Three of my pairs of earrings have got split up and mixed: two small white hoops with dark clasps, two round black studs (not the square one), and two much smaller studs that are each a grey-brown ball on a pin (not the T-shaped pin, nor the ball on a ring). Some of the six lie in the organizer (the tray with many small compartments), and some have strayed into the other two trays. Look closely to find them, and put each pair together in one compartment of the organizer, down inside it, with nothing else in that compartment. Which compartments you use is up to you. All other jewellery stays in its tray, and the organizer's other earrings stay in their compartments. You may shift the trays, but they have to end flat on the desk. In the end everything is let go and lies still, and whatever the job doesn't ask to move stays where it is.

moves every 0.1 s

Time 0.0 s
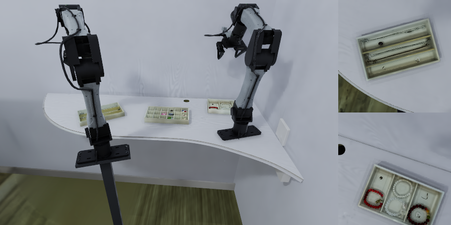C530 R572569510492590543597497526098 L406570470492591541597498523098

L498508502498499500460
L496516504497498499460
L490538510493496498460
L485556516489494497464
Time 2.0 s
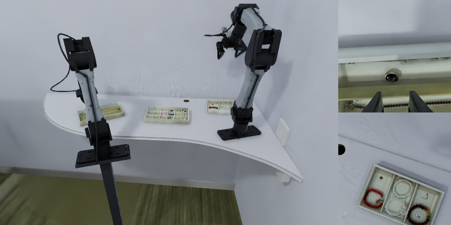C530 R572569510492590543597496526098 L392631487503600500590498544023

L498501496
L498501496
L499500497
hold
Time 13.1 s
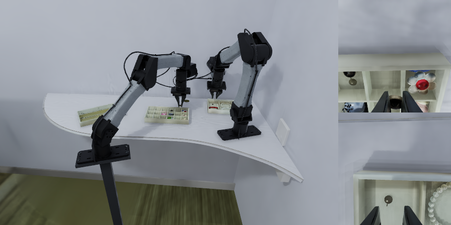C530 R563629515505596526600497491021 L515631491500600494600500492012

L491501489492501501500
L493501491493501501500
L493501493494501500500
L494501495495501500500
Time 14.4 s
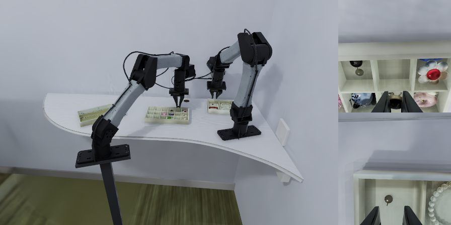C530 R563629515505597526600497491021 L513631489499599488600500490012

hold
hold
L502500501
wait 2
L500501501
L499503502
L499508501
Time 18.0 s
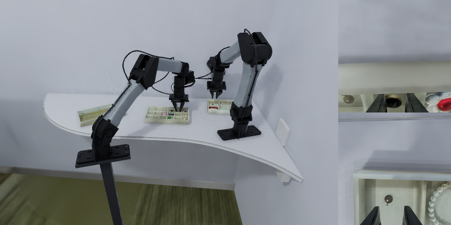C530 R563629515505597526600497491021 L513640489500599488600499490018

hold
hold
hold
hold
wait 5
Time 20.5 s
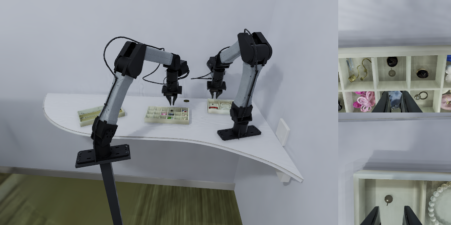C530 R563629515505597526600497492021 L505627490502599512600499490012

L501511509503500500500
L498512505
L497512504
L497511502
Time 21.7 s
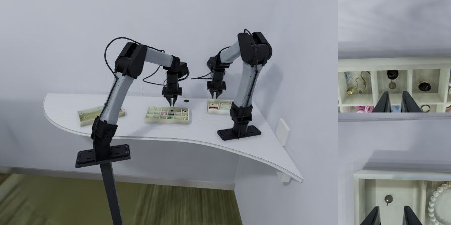C530 R563629515505597526600497492021 L505630492501599514600500490012

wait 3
L498501502
L497503504
L497507503
L498512502
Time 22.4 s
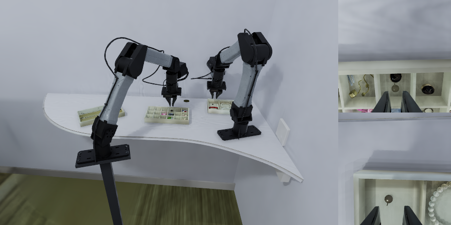C530 R563629515505597526600497492021 L504631493501599513600500491012

L500515501
L501516500
L502513501
L502510502
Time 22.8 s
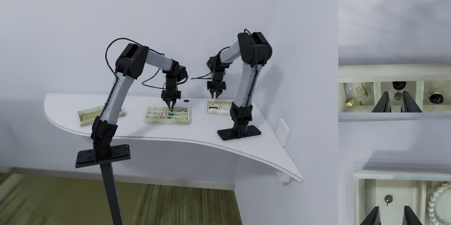C530 R563629515505597526600497492021 L503635492501599513600501490012

L502507502502500499507
L502506502501500499507
L501507501
L502507502
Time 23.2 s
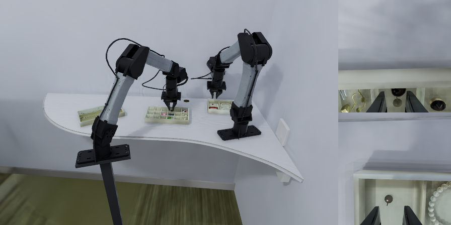C530 R563629515505597526600497492021 L503637493501599513600500490018

L502509501
L501510501
L501507500
L501504500
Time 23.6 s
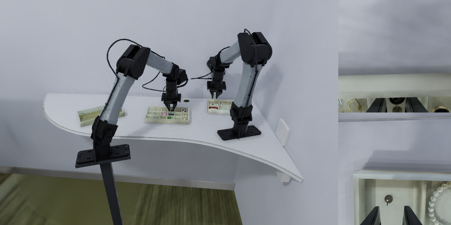C530 R563629515505597526600497492021 L503639493501599513600500490018

hold
hold
hold
L501501501501500499490
L501500500501500499490
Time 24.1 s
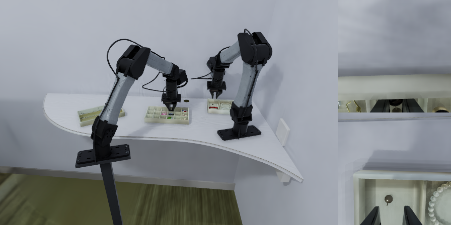C530 R563629515505597526600497492021 L504640493501599514600500490013

L501499500501500500495
hold
hold
hold
L500499500500500500505
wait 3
R497502500500499500500 L500488500
R495504500500498500500 L500476500
R495509500 L500466500
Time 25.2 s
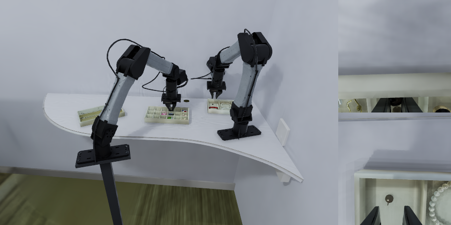C530 R562629515505597526600497492021 L503639493501599513600501490012

R496514500 L502457502
R497518501 L502458502
R497519502 L500462500
R497521504 L504470496
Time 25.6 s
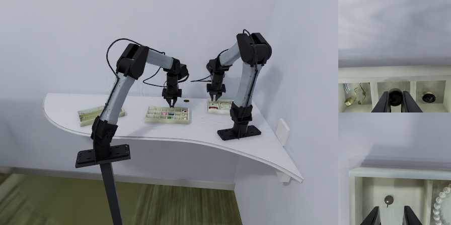C530 R562633514505597525600497492021 L504633494500599513600501490012

R497521505 L510475495
R497518505 L521481494498500498500
R497514505 L529488492495500499500
R497510504 L527499491493499500500
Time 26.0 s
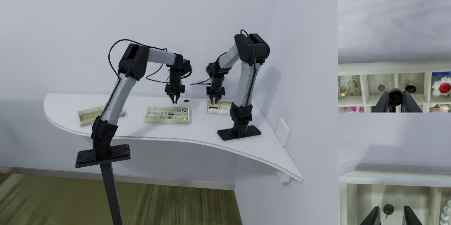C530 R562637514505597526600497493021 L510627495502599514599499489012

R497507504 L518511487490499501500
R497507502 L505511486490498502500
R498507502 L502504490493498501500
R498507501 L503496494496498499500
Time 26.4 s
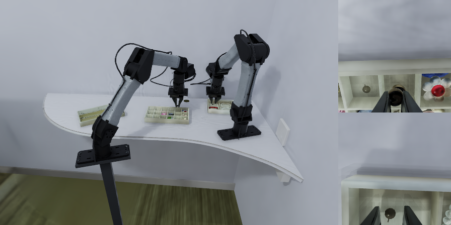C530 R562638515505596527600497493021 L512631492499600508599502490012

R498507500 L504494496497499498500
R498505500 L504495496497499498500
R499503500 L504495496497499498500
L503497497
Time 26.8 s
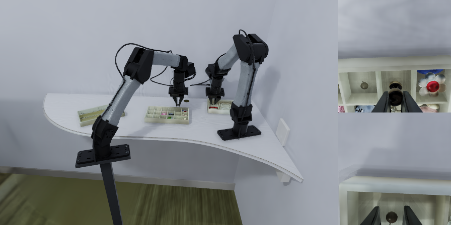C530 R562639515505596526600497493021 L513630492501600507600500490012

L501500497
L500503497
L500502498
L500501500
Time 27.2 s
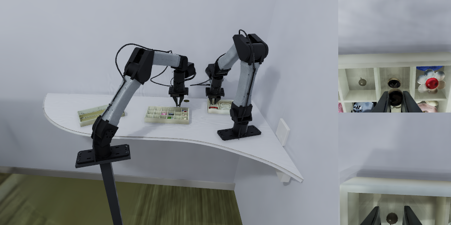C530 R562639515505596526600497493021 L513630491501600505600499491012

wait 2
R500500499 L501502500
R500500498 L501504499
R500501498 L501509499
R500501498 L501513499
R500502498 L500518498
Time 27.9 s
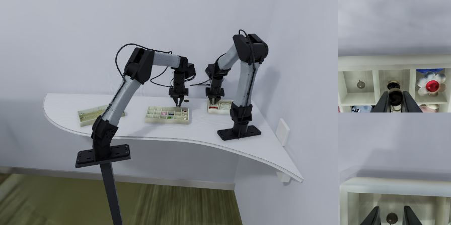C530 R562639515505596526600497493021 L513632491501600505600499491012

R500502498 L500519498
R500501498500500500486 L501519500
R500501498500500500486 L502518502
R501501498499500499494 L502516503
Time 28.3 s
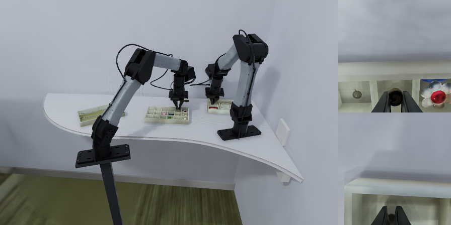C530 R561639515504596527600498494008 L513636492501600505600499491012

R502501497 L500514501
R502501497 L499511499
R502501497 L498508499
R502501497 L498507499500500501514
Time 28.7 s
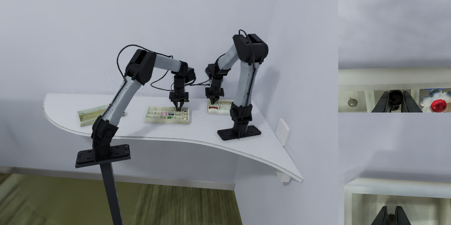C530 R561639515504596527600498494008 L514637492502600506600499491014

R502501498 L498506498500500501506
R502501498 L498507498
R502501499 L498506498
R502501499 L498504499
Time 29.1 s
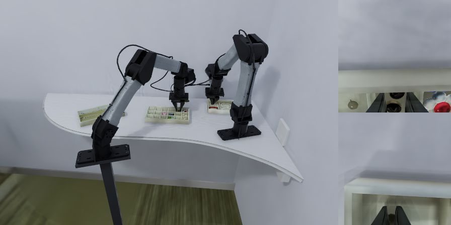C530 R561639515504596527600498494008 L514638492501600505600499491018

R502501499 L499502499
R502501499
R501501499
R501501499
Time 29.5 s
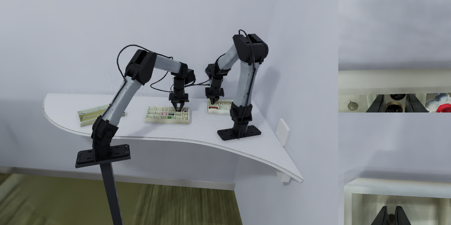C530 R561639515504596527600497494008 L513639492501600505600500491018

R501501499
R501501499
R501501499
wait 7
R500489499 L500489500
R500477499 L500478500
R500467498 L501469501
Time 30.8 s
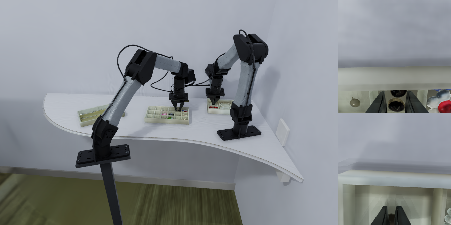C530 R562639513507597522600494494008 L513638491500600505600500491018

R497458503503500502500 L502461502
R494456508507500504500 L501465501
R493459510508500504500 L498472499
R488467508508500504500 L491477497
